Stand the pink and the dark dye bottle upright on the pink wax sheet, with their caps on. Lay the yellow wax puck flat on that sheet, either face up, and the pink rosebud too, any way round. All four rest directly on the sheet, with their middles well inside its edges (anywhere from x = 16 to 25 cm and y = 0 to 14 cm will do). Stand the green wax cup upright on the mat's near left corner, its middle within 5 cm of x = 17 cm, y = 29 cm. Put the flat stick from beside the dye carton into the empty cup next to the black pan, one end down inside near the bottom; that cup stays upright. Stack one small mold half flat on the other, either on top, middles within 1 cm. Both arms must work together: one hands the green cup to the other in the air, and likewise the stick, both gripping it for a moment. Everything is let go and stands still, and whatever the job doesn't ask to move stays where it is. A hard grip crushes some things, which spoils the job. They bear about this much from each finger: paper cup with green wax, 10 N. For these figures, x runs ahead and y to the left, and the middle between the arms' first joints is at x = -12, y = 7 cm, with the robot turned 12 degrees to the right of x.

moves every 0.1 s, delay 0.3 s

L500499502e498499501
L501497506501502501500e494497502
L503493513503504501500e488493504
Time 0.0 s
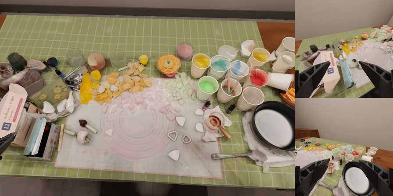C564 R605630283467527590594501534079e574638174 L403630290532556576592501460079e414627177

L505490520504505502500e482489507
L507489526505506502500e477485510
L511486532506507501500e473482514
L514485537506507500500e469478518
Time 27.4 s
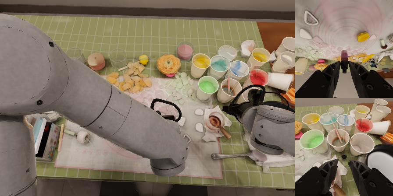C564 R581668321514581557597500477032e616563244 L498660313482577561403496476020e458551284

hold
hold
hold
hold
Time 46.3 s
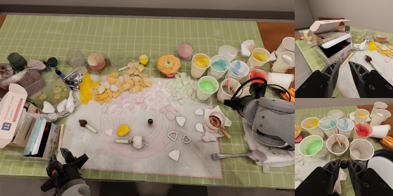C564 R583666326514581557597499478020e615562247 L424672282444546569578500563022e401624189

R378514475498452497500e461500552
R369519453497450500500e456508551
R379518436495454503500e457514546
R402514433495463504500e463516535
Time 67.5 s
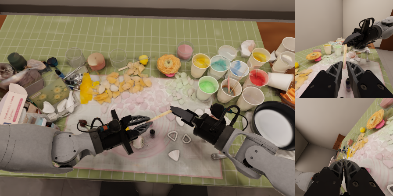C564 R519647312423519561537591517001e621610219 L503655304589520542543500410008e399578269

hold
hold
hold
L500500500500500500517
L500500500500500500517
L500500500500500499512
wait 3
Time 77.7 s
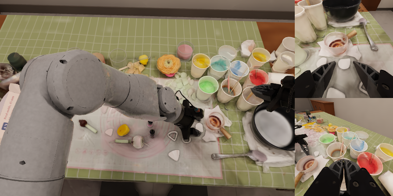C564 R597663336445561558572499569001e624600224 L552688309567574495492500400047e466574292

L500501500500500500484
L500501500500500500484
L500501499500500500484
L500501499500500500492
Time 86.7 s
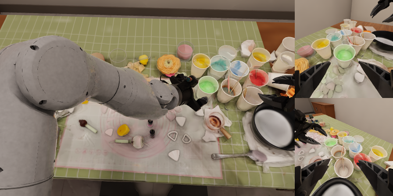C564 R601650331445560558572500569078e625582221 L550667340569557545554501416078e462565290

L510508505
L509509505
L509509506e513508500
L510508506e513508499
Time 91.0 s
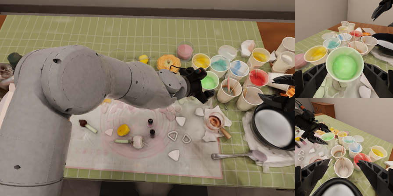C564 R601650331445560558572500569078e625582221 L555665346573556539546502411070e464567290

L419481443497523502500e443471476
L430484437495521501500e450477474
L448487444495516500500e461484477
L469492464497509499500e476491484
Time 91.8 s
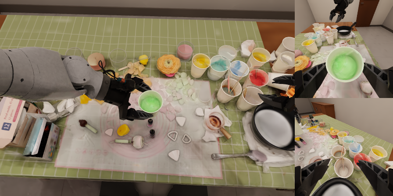C564 R601650331445560558572500569078e625582221 L505651315582557494492501400070e428549278

L499501498
L499501499
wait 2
R491505498500499501500e500504500
R464517494501494505500e500519502
R425529488502486511500e499539506
R389528483504479515500e495553513
R364517476506474517500e489559520
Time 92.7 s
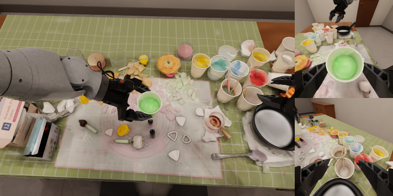C564 R598652331443560557571501570078e625585222 L504651315582557493492500400070e428549278

R354499469508471518500e482556527
R364483464510471516500e479547531
R391476465510476513500e479535529
R433480475507484508500e486520519
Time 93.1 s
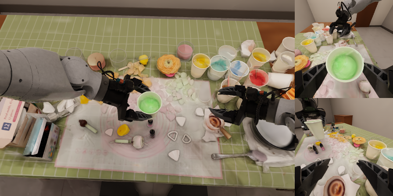C564 R552661324418543538545507589078e622604227 L504651315582557493492500400070e428549278

R473491490503493503500e494508509
R494497499
hold
hold
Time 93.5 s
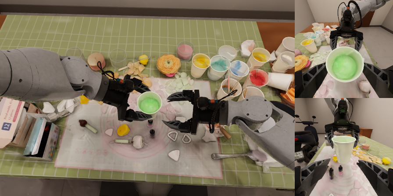C564 R515655313405527517517501598078e616617237 L504651315582557493492500400070e428549278

hold
R495502500
R490503501
R488503502500500500495
R488502503500501500495
R488502503500501501495
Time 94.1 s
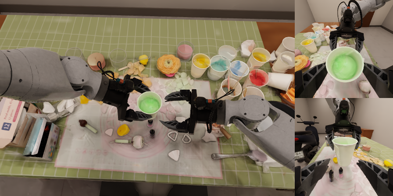C564 R513655313405526516516500599078e615618238 L504651315582557493492500400070e428549278

R487502501
R488504502
R488504502
R488503502
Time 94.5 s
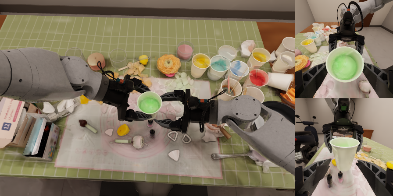C564 R508655314405526516517500599072e613621240 L504651315582557493492500400070e428549278

R488503502
R490503502
R490503502
R495502502500500499495
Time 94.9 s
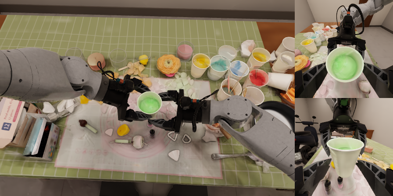C564 R503657315405526516517500599072e610623242 L504651315582557493492500400070e428549278

R499501501500500500495
R500500501500500500495
R500501500500500500495
R500501500500500500495
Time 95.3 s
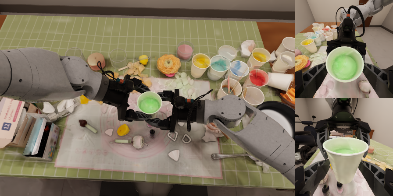C564 R499658315405526516517500599069e608625244 L504651315582557493492500400070e428549278

R500501500500500500495
R500501500500500500495
hold
hold
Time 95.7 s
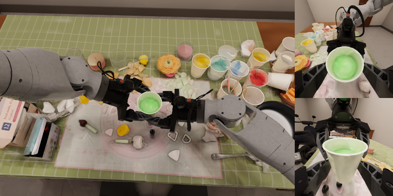C564 R499658315405526516517500599062e608625244 L504651315582557493492500400070e428549278

hold
R500500500500500500508
hold
hold
hold
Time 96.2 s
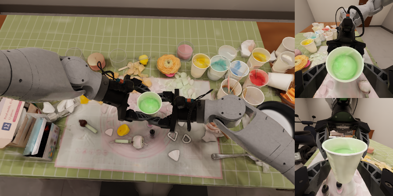C564 R499658315405526516517500599061e608625244 L504651315582557493492500400070e428549278

L500500500500500500509
L500500500500500500509
L500500500500500500506
hold
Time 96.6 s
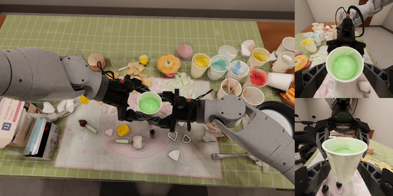C564 R499658315405526516517500599061e608625244 L504651315582557493492500400071e428549278

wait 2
L495497500
L491494500
L488492501
L488492500
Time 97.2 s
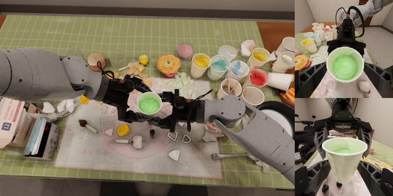C564 R500658315405526516517500599061e608625244 L504651315582557493492500400078e428549278

L488493500
L488493500
L488493500
L488493500
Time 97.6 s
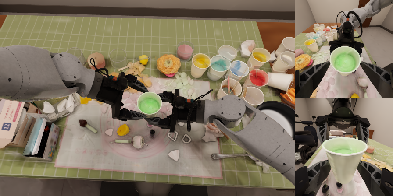C564 R499658315405526516517500599061e608625244 L500648315582557494492500400078e425547276

L488492500
L488492501
L490491501
L492490501
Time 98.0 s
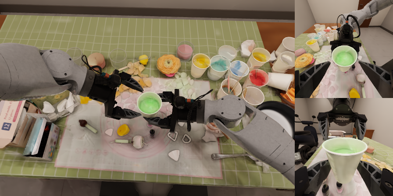C564 R500658315405526516517500599061e608625244 L495644315582557493492500400078e423546273

L495493501
L498493500
L499492499
L499491499
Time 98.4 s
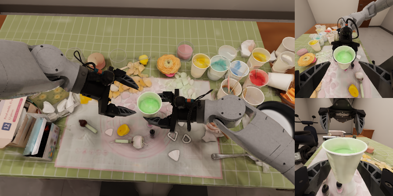C564 R500658315405526516517500599061e608625244 L492641316582557493492500400078e421544270

R500495500 L499490499
R500491500 L499488500
R500488500 L499487500
R500488500 L499487499
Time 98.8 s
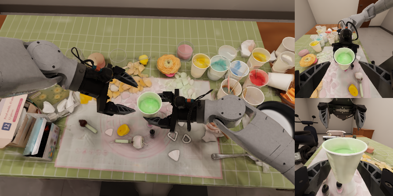C564 R499658315405526516517500599061e608625244 L492637316582557493492500400078e420542268

R500488500 L500486499
R501488500 L500486500
R501493500 L500492500
R500498500 L500497499
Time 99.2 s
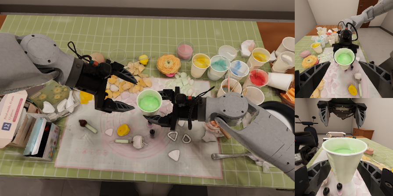C564 R499653315405526516517500599061e609624244 L491632316582557494492500400078e420540266

hold
hold
hold
hold
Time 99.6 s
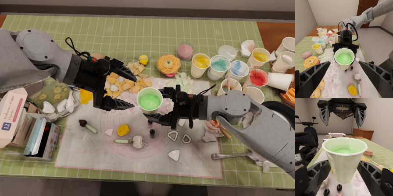C564 R500651316405526516517500599061e609623244 L491630316582557494492500400078e419539264

R495503499e498502502
R480511497498501500500e491508506
R461522492496502501500e482516511
R443529483496502502500e474523514
R430533474496502501500e466526517
R422531463497500500500e460526518
R421527454e456524518
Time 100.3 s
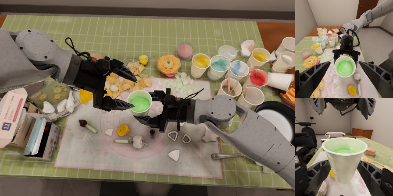C564 R489657315405525519520502598061e604628247 L491629316582557494492500400078e419539264

R424521448500498499500e455521516
R432515446502498499500e457517513
R444507450503497500500e462512510
R460504459503497500500e470508507
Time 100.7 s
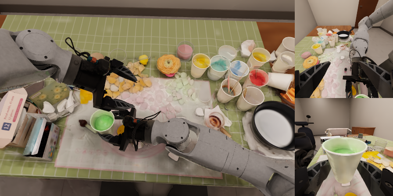C564 R458668302406526521523505597061e589637254 L491629316582557493492500400078e419539264

R477502475e482504504
R491502489e492501502
R498502498
hold
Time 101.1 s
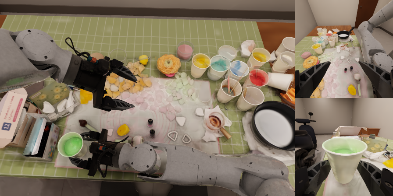C564 R437671285405525520521501598061e575642259 L491629316582557493492500400078e419539264

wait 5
R500505500
R500511500
R500514500
R500514499
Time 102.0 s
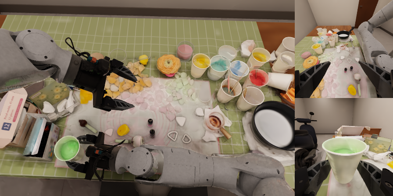C564 R435672283405526519520500598061e574643259 L491629316582557493492500400078e419539264

R500513499
R500514498
R500512498
R500511498
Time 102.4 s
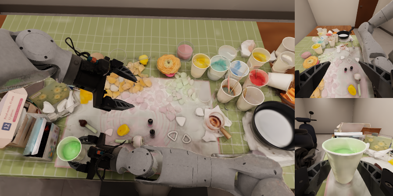C564 R435677284405526520520500598061e573643258 L491629316582557493492500400078e419539264

R500509499
R500508499
R500504499500500500517
R500503498500500499517
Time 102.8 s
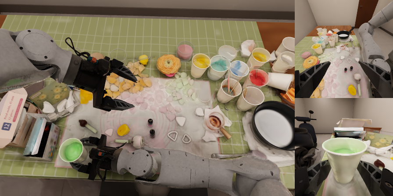C564 R435681284405526520520500598061e572644258 L491629316582557493492500400078e419539264

R501503499500500499510
R501502498
hold
hold
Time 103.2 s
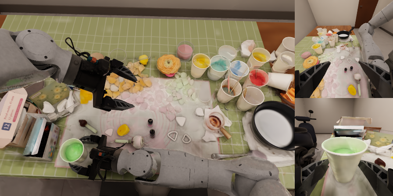C564 R435682284405526520521500598077e572644257 L491629316582557493492500400078e419539264

R505500498
R510498498
R512497498
R512497498
R512497498
R512497498
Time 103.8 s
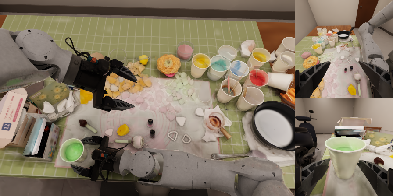C564 R438682283405526520520500598078e574644257 L491629316582557493492500400078e419539264

R507498499
R506496499
R508493499
R508490500
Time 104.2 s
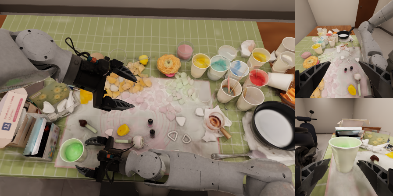C564 R442681282405526520520500598078e579643256 L491629316582557493492500400078e419539264

R506488501
R505487501
R505487501
R505487501
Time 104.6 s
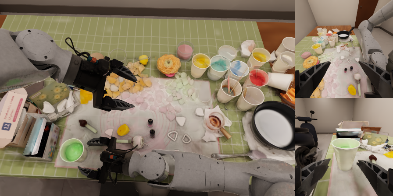C564 R445678281405526519520500598078e582641256 L491629316582557493492500400078e419539264

R504487501
R503492502
R501496502
R500499502
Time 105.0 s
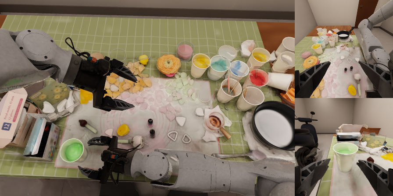C564 R447673280405526519520500598078e584640256 L491629316582557493492500400078e419539264

hold
hold
hold
hold
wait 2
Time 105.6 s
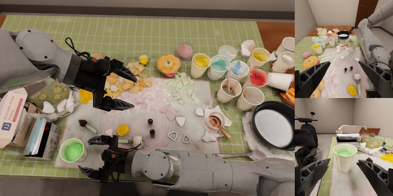C564 R447672281405526520520500598078e585639256 L491629316582557493492500400078e419539264

hold
hold
hold
hold
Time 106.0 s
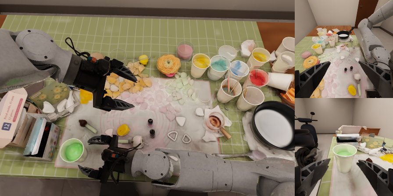C564 R447672281405526520520500598078e585639256 L491629316582557493492500400078e419539264

hold
hold
hold
hold
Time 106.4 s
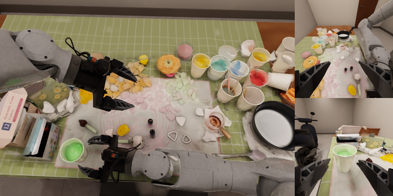C564 R447672281405526520520500598078e585639256 L491629316582557493492500400078e419539264

hold
hold
hold
hold
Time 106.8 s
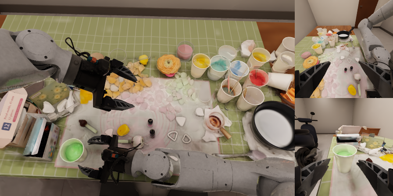C564 R447672281405526520520500598078e585639256 L491629316582557493492500400078e419539264

done
